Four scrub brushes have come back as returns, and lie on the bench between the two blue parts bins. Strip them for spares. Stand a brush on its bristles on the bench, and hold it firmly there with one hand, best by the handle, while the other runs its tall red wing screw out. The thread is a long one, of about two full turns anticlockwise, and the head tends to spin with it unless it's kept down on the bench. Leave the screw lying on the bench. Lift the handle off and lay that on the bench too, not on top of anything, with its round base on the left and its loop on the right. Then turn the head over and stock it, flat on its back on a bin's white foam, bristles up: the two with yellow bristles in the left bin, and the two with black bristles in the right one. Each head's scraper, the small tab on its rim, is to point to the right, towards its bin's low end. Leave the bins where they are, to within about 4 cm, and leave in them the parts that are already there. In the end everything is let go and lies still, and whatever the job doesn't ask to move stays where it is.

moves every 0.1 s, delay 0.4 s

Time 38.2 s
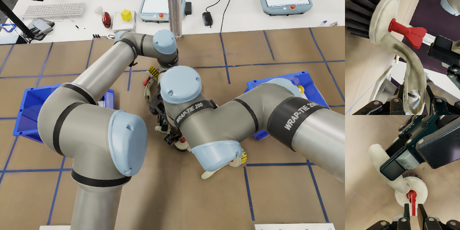C565 R502645295500600500571500570014 L485643299492509401541409489029

R501511501 L501508500
R500507501 L501508500
R500504501 L501508500
R500502501 L501508500
L501508500
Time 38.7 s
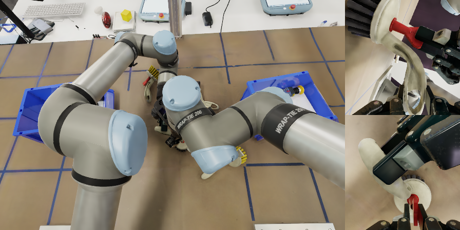C565 R503651295500600500571500570014 L485643299492508401541409489030

L501508500
L501508500
L501508500
L501508500
L501508500
L501508500
L501508500
L501508500
L501508500
L501508500
R500499500 L501508500
R500498500 L501507500
R500498500 L501506500
R500497500500499500500 L501504500
R500497500501499500486 L501504500
R500497501501499500486 L501504500
R500497501501499500486 L501504500
R500498500 L501504500
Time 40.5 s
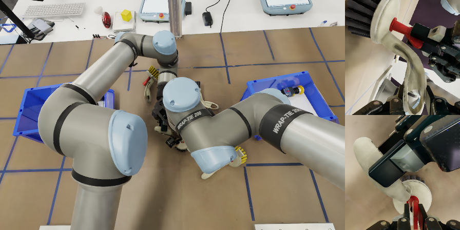C565 R503652295500600499571500570014 L485643299492508401541409489030

R500499500500495500494 L501504500
R500499500500491500495 L501504500
R500499500500472500495 L501504500
R500499500500453500495 L501504500
R500498500500433500495 L501504500
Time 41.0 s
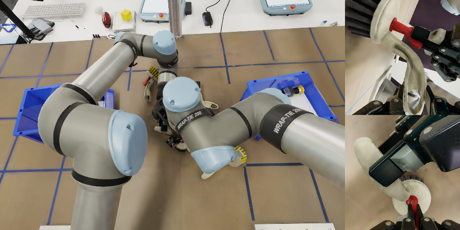C565 R503652295500600500571500571005 L485643299492508401541409489030

R500498500500418500495 L501504500
R499498500500409500495 L501504500
R499498500500404501495 L501504500
R499498500500400501495 L501504500
R499498500500396501495 L501504500
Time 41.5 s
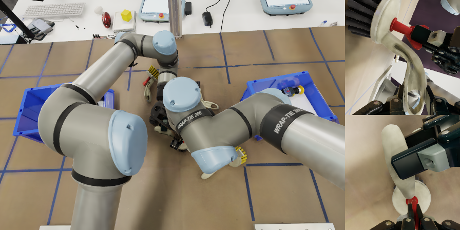C565 R503652295501600500542500591005 L485643299492508401541409489030

R499498500500392501495 L501504500
R499498500500388500495 L501504500
R499498501500384500495 L501504500
R499498501500380500495 L501504501
R499498501500376500495 L501504501
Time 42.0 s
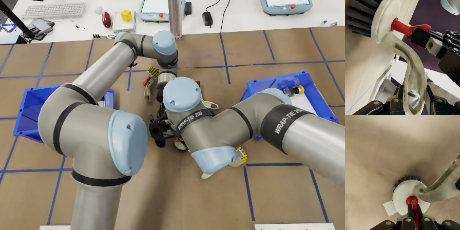C565 R503652295500600500456500590005 L485643299492508401541409489030

R499498501500373500495 L501504501
R499498500500369500495 L501504501
R499498500500365500495 L501504501
R499498500500361500495 L501504501
R499498500500357500495 L501504500
